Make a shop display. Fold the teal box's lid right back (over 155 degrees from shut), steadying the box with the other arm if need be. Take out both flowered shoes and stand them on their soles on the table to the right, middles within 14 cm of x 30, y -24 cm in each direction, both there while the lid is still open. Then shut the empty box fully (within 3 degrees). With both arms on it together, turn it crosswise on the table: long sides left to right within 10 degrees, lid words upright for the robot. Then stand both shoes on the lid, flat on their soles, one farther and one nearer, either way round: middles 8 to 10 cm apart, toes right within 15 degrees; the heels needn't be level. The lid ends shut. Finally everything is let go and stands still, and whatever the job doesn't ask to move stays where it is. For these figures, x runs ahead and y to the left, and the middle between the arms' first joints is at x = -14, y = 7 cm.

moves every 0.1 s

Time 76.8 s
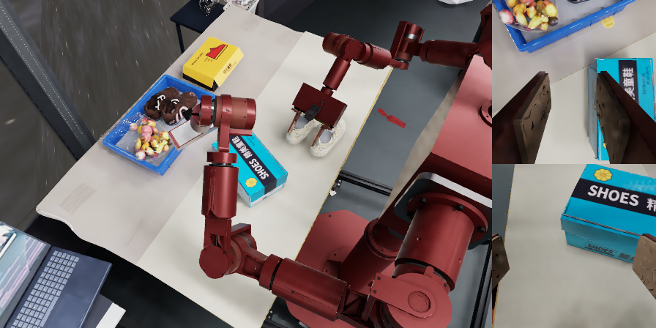C558 R541721412455565439420501560075e629709484 L466690393480586546583490555025e488672303

L499547513500498499500e509526499
L502585519e518547496
L511610518e526558493
L522613514e531558491
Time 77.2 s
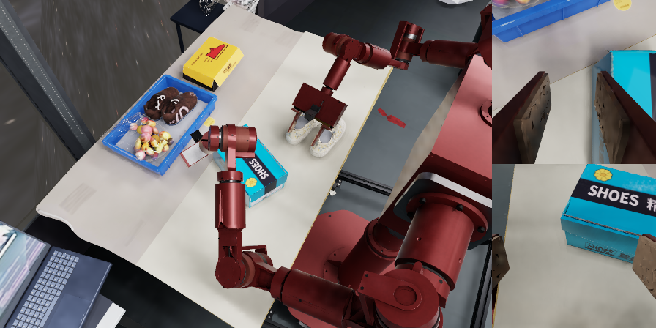C558 R541721412455565439420501560075e629709484 L468726400479586547581489557025e495688301

L528597508500502500500e530548491
L523562503e520530492
L511524499e508511497
L501503500
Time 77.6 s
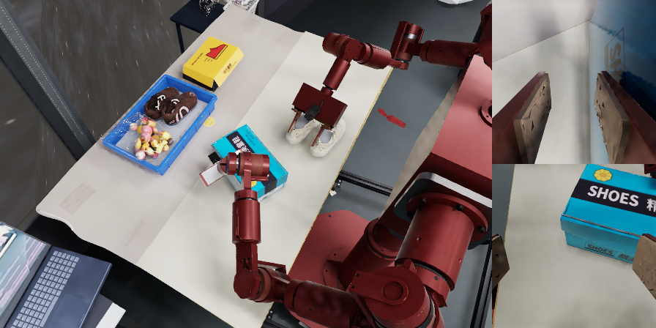C558 R541721412455565439420501560075e629709484 L476750401480587546583489555025e503701299

hold
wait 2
R492515495e500506493
R477551484499500500500e501518478
R472580477e503525467
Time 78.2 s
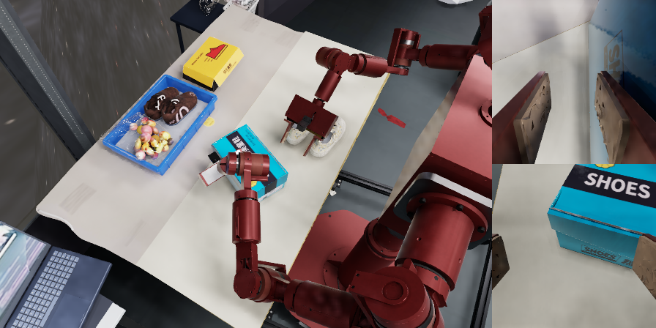C558 R534735407454564439420500560075e628713479 L476749401480587546583489555025e503701299

R484569480501500500500e503520472
R496530491e501508488
R499505498
hold
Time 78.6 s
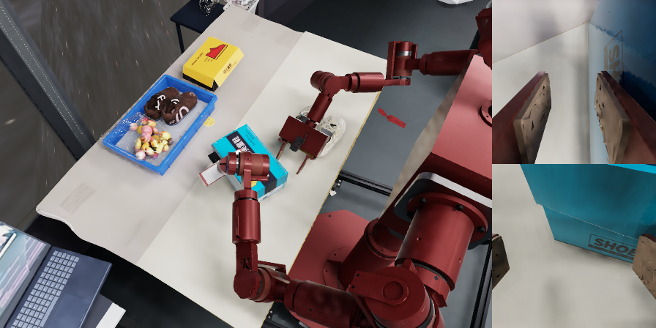C558 R532748403455565439420500559075e630717473 L476749401480587546583489555025e503701299

hold
hold
R499500495500502500500 L502500502500505500500
R499500488499504500500 L504500505499509500500
R499500486499505500500 L504500506499509500500
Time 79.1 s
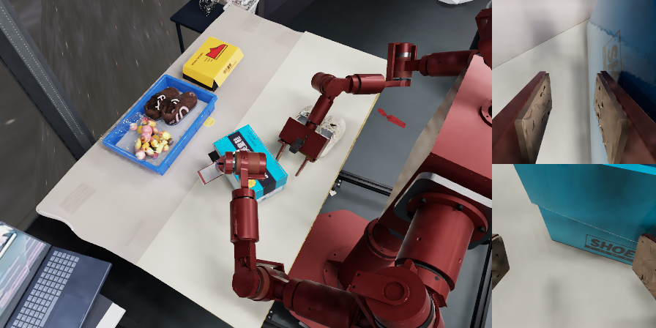C558 R531748401452565441422500563075e630718472 L476749402484587547587490548024e502700299

R499501488500504500500 L504500505500508500500
R500500487500504501500 L504500504500508500500
R501500487499506501500 L504500505500509499500
R501500486500506501500 L503500505500510499500
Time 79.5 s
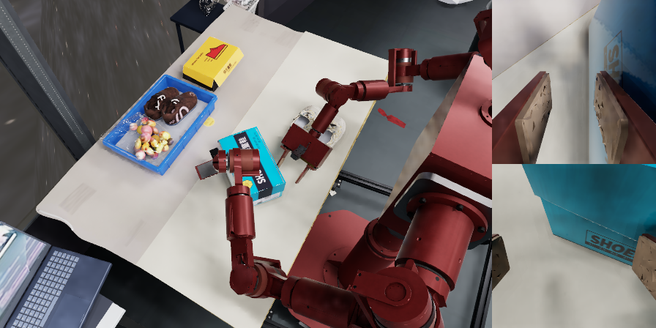C558 R532749395447564445428501569074e631721468 L477749404491587549593490536024e500697300

R500501490500504500500 L502500503500507500500
R500500490499504500500 L503500503500506500500
R500500488500505501500 L504500504500509500500
R500500486500506501500 L504500504501510500500
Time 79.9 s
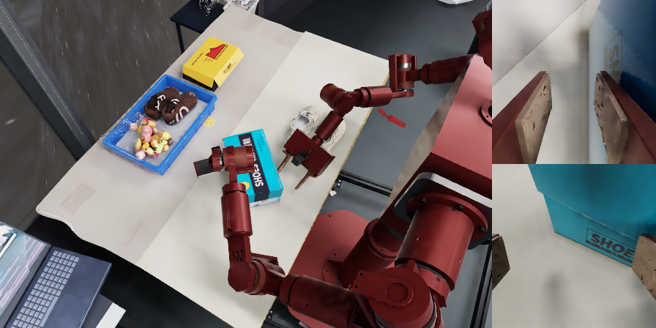C558 R532748390443564449433500575074e632723463 L478749406497587550597490524024e500696301

R500500490500504500500 L503500503501507499500
R499500490500504501500 L503500503500507499500
R499500488499506501500 L504500504500509500500
R499500486500506501500 L506499504500509500500
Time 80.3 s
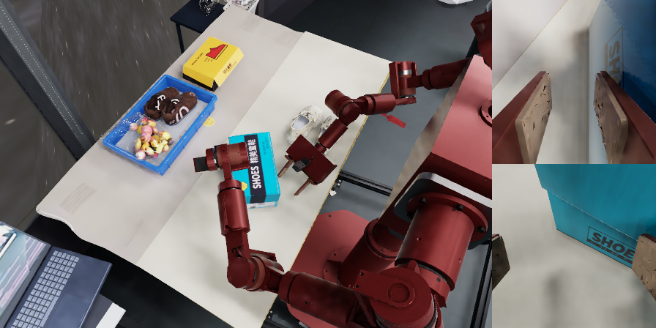C558 R531749385438563453440500580074e633725457 L480749408504586550599490511024e499694303

R499500491500503501500 L504499503500506500500
R499500491500503500500 L504500503500507499500
R498500488500506500500 L506500504500510500500
R497500486500506501500 L507500504500510500500
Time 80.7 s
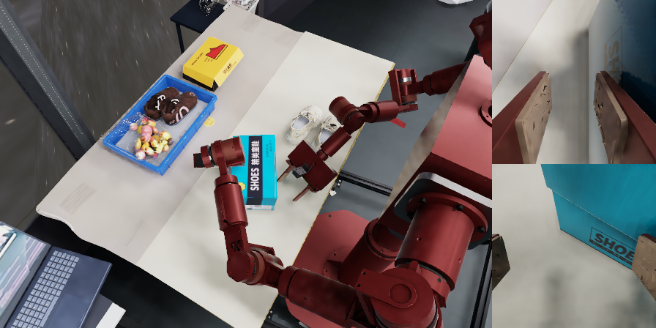C558 R530749381435563458446500584074e633727451 L482749409510586549599490497024e499692306

R499500491500504501500 L504500502500506499500
R498500491499504501500 L504500502500506499500
R497500488499506501500 L507500503500510500500
R497499486500506501500 L508500504499510500500
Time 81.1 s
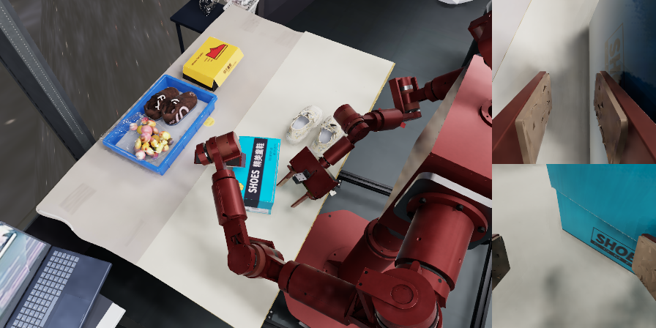C558 R529748376430561463453500588074e634729444 L485750410517586547598489485024e500690309

R498500492500503500500 L505500502500506500500
R498500493500503500500 L505499502500506500500
R497500491500505500500 L506500502500508500500
R497500490500505501500 L507500502500508499500
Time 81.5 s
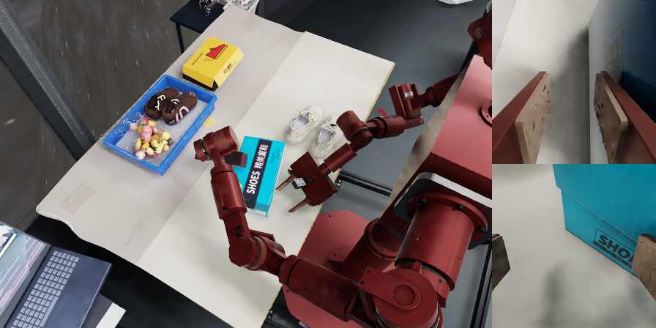C558 R528748372428561467458500591074e635729437 L487750411522586545596489474024e500688313

R497500491500505501500 L506500502500507500500
R498500495 L504500501500504500500
R498500495500502500500 L504500501500504500500
R498500494500503500500 L505500501500505500500
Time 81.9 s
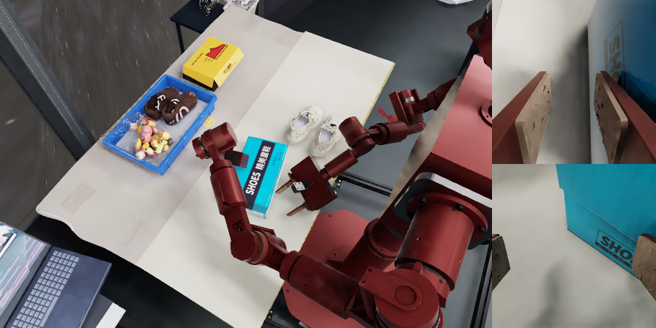C558 R527748370426561471463500593074e635729432 L489750412525586543593490466024e501686315

R498499494500503501500 L505500501500505499500
R497500495500503501500e497499496 L505500501500505500500
R498500495500503500500e495498497 L505499501500505500500
R498500495 L504500501500504500500
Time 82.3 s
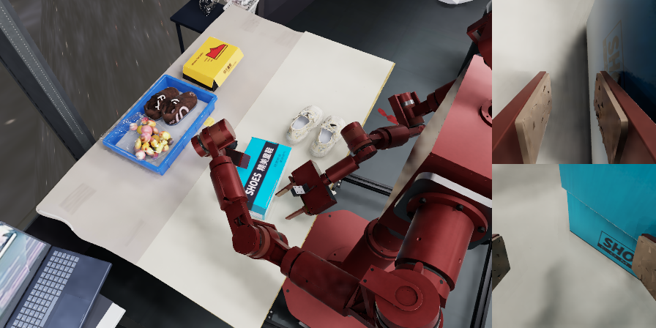C558 R527748367424560474467500594074e635729429 L491750412529586541591489459024e502685318

R498500496500502500500 L503500501499503500500
R498500497 L503500500499503500500
R498500497500502501500 L503500500500503500500
R498500497 L503500500500503500500
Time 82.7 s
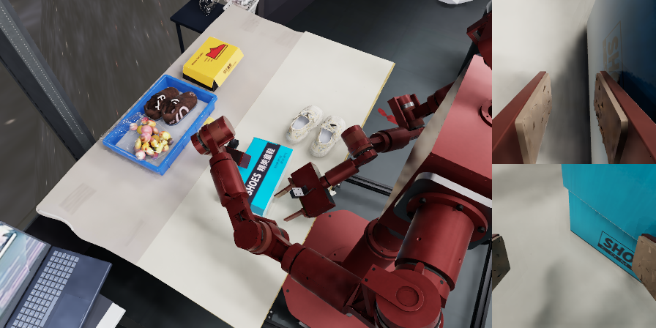C558 R526748366423560476470499595074e634729426 L492750412530587540589489455024e503684320

R499500498500501500500 L503500500500503499500
R499500498500502500500 L503500501
R499500498 L502500501500502500500
R499500498e497499500 L502500500
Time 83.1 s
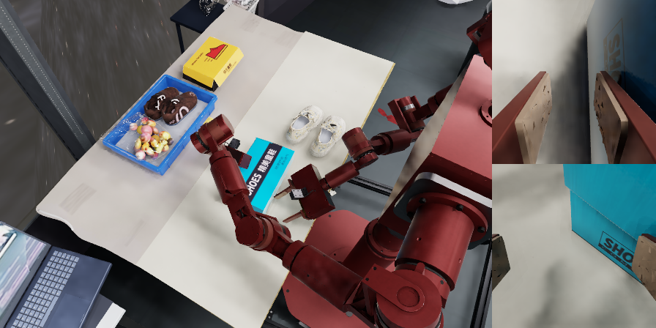C558 R525748365423559478472500596074e634728424 L493750412532586539587489452024e504683322

R499500498500501500500 L502500500500502500500e498494501
R499500498500502500500 L502500500500503500500e498493502
R499500498 L502499500
R499499498 L502500500500502500500
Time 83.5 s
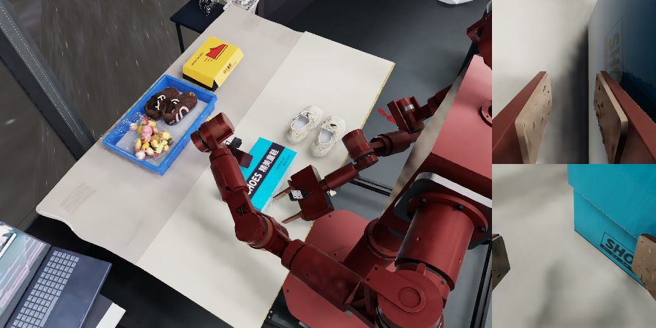C558 R524748365422559479473499596074e634728423 L494749413534586538586489450024e503681322

R499500498500501500500 L503500500
R499500498500502500500 L502500500500502500500
R499500498
R499500498500501501500 L502500500500502500500
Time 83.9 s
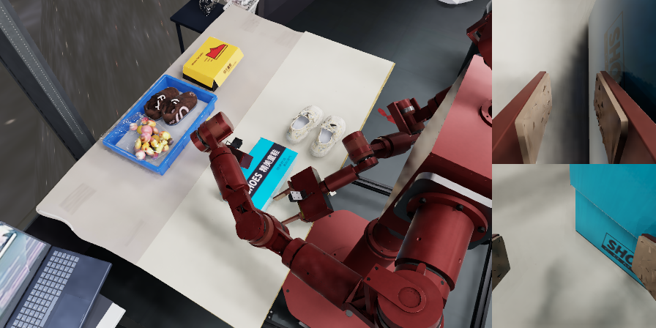C558 R524748364422559481476499597074e634728421 L495750413535586537584489447024e504681323

hold
Re497499503
Re496499504
hold
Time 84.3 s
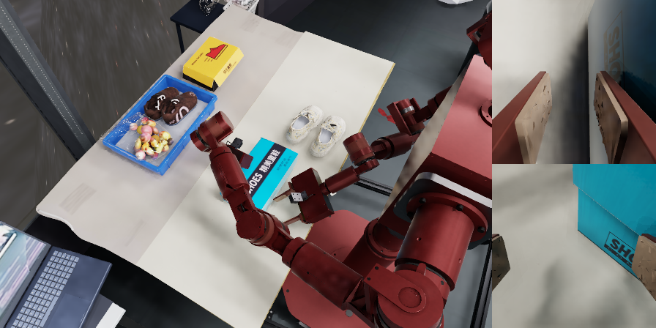C558 R524748363421559481476500597074e634728421 L495750413535586537583489446024e504680324

hold
hold
R503500498 L498499501
R506500496 L497499502
R507488495 L497485503
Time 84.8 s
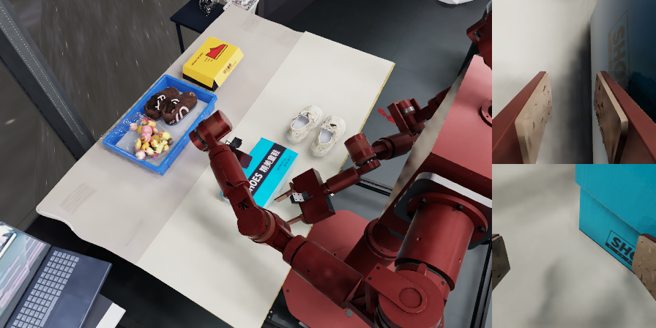C558 R525747363421559481476499597074e634728421 L494749413535586537583489446024e504679325

R508475495 L496470503
R506469496 L495462503
R504467497 L495458503
R502480498 L496475502
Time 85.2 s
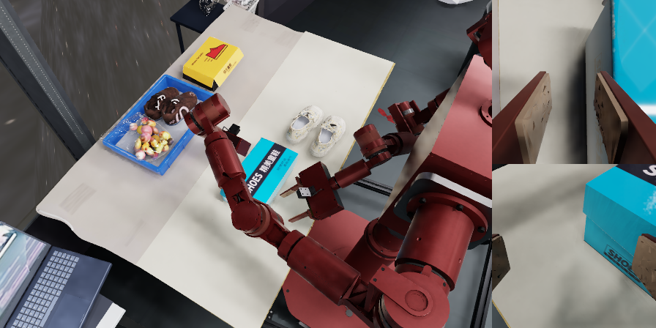C558 R528735361422559481476500597074e632726418 L493733415535586537583489446024e502672326

R500495499 L498494500
hold
hold
hold
R509485512500492500500 L508482502506500496540
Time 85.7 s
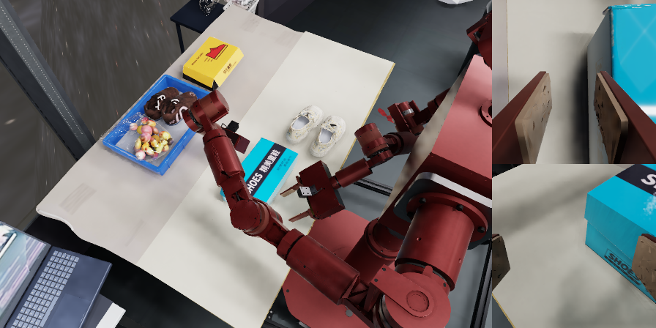C558 R529733361422559478473500596074e631726420 L493730415536585538583490445038e500671324

R517470524500484500500 L514464504511500492540
R518467529499483500500 L514461503513500492522
R518467529499483500500 L515460504513500492508
R510482517500490500500e488493532 L508478502507500495500
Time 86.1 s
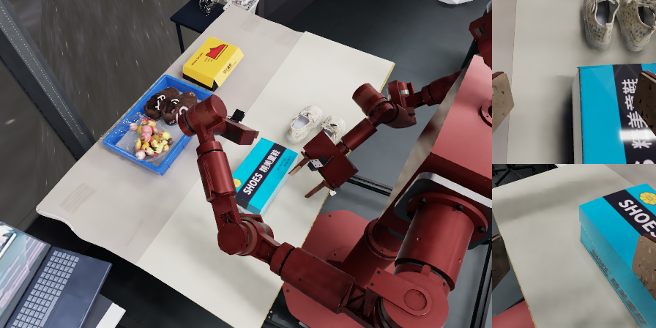C558 R536720372429559460451500587074e627726436 L499714417545572552582490443073e495675315

R501496505e493496512 L501496500
hold
hold
hold
R499502504501501499500e500500500
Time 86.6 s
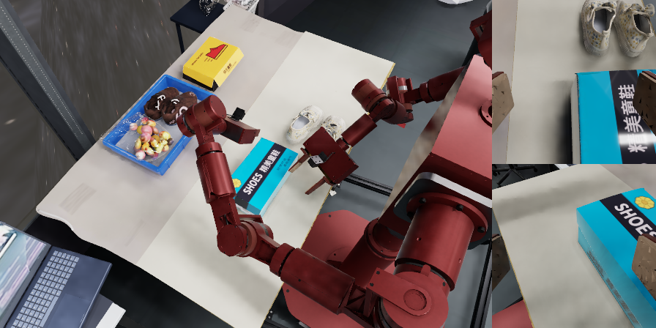C558 R536720373430559460450500587074e626725440 L500713417546571553582490443073e495675315

R496505516502501497500e500499503
R492509533503502496500e500499508
R490512548504503494500e501499512
R492514561504502492500e500498514
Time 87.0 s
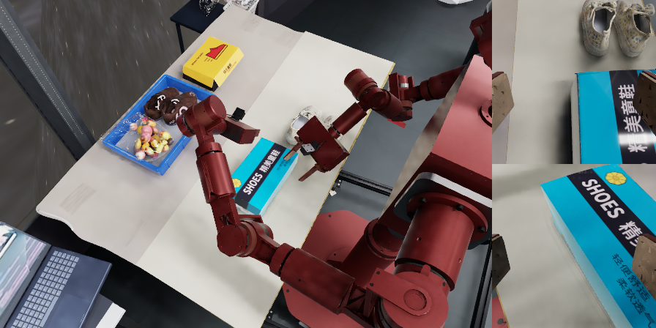C558 R533723386433565464452499588074e626725442 L500713417546571553582490443073e495675315

R495514570503502490500e501497517
R500513577502501490500e501496520
R506509580501499491500e502495523
R513505581498498492500e502494525
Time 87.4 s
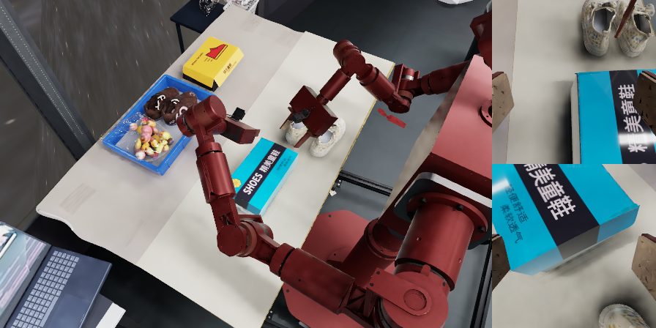C558 R534729423444576466451503587074e626723452 L500713417546571553582489443073e495675315

R519499579496497494500e504493526
R524493575494495497500e504492527
R529486570492493500500e505491528
R533480564492493504500e506490528
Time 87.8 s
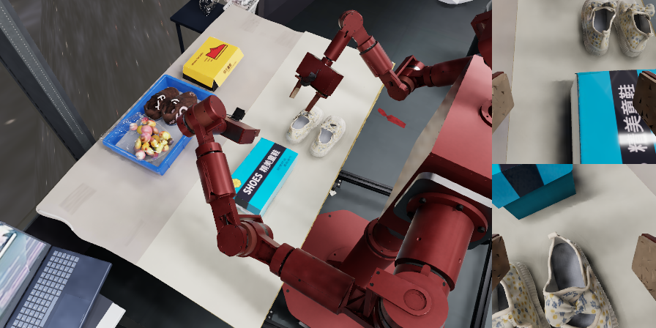C558 R543727452451575456445512582074e628720462 L500713417546571553582489443073e495675315

R535476558492492508500e508491526
R536473552492492511500e508490525
R535471545494493513500e509490523
R534472538495493513500e508491521
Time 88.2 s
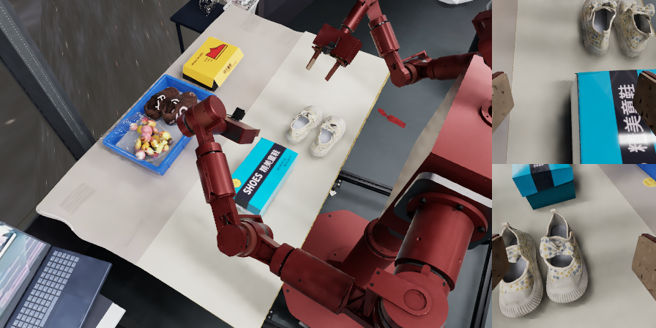C558 R561714477446559441431510572074e632715474 L500713417546571553582489443073e495675315

R531475531496494513500e507491518
R525479524498496512500e507494514
R519485516499497509500e505495510
R511491509499498505500e503497506
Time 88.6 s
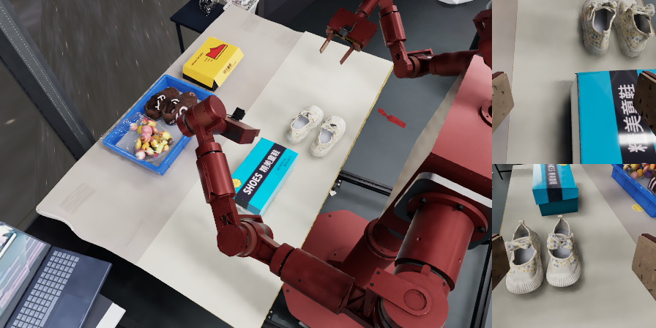C558 R570706485441549435426501568074e634713479 L500713417546571553582489443073e495675315

R504496504e501499502
hold
hold
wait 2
L506504505500499501500e502503500
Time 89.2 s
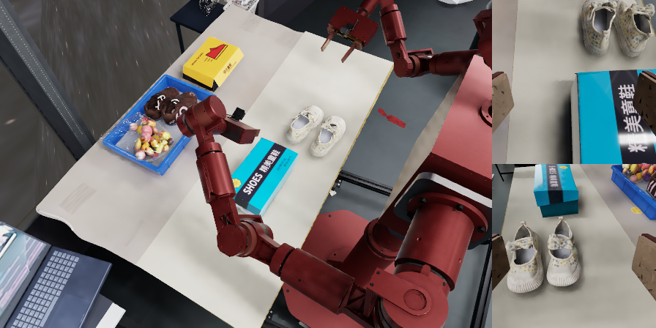C558 R571705486441547435426500567074e634712480 L500714417545572553582490444073e495676315

L523514518499497504500e508508506
L545523531499496507500e515512513
L566525537501498508500e520514518
L578520535504500505500e522514519
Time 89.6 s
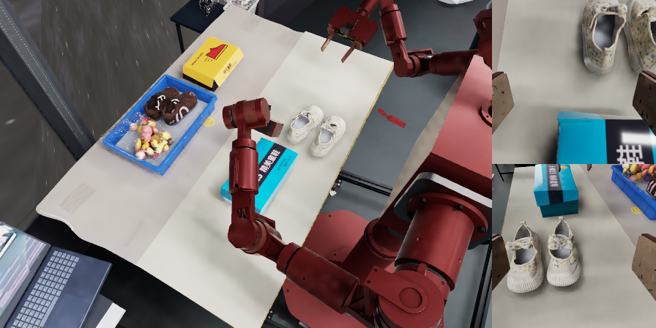C558 R571705486441547435426500567074e634712480 L517722428536576555586496448073e500680319

L576512527505501502500e520512515
L553506515504502500500e513507510
L520502505e505503503
L502500500
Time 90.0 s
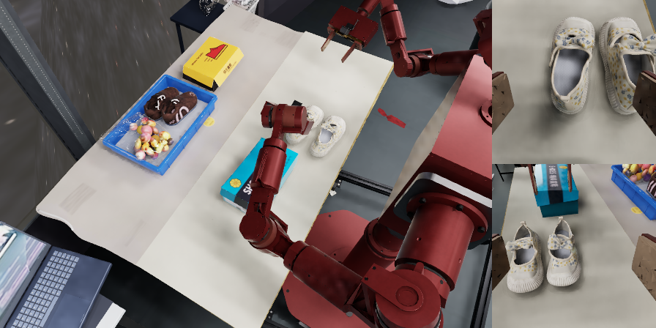C558 R571705486441547435426500567074e634712480 L540726436537573557584500446073e506683324

hold
hold
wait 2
L501504503e503501503
L503515509e510505507
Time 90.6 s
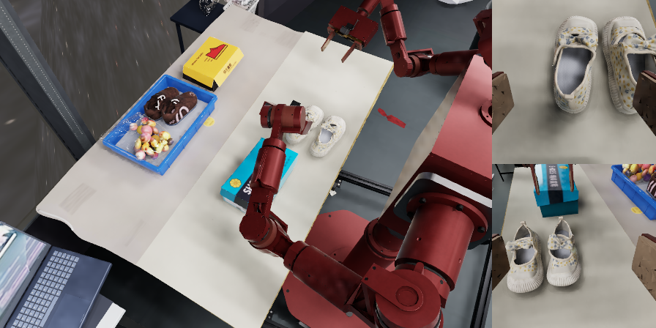C558 R571705486441547435426500567074e634712480 L539727437536573558585500447073e507684324

L506529515500500499500e518509512
L509540518500500498500e525512515
L509546518e530514517
L510547516e532513516
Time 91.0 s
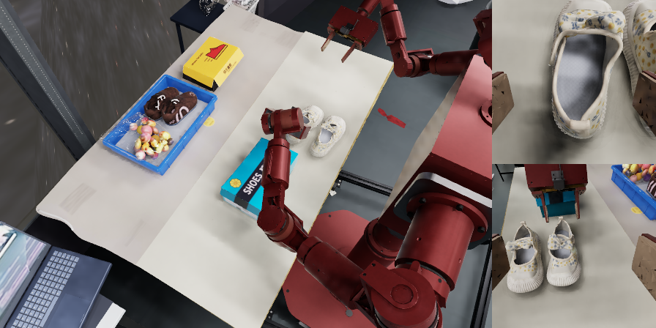C558 R571705486441547435426500567074e634712480 L542744445537572558585500447073e517689330

L510543511500499499500e529511513
L508534506e523508509
L505520503500499500500e514505505
L503507501e505502502
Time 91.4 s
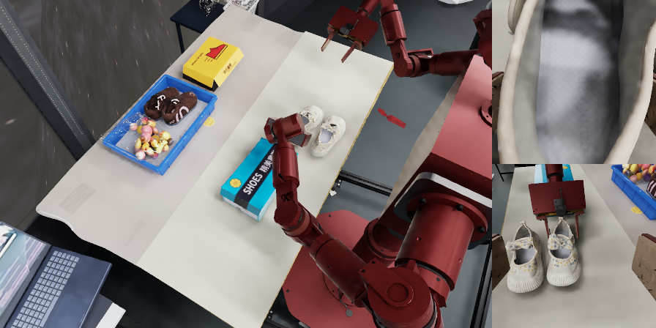C558 R571705486441547435426500567074e634712480 L544757447537572559585499448073e526692334

L501502500
hold
hold
hold
L501500500500500500460
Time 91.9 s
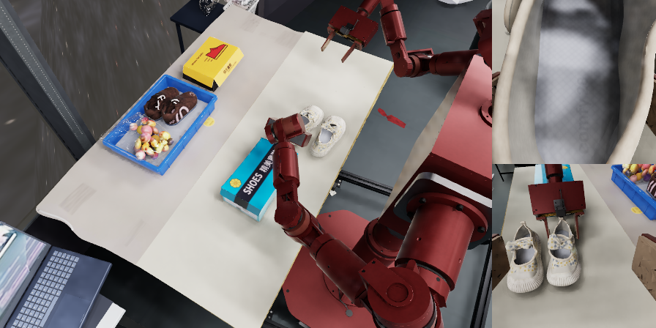C558 R571705486441547435426500567074e634712480 L544757447537572559585499448065e526692334

L500500500500500500460
L500500500500500500460
L500500500500500500460
L500500500500500500460
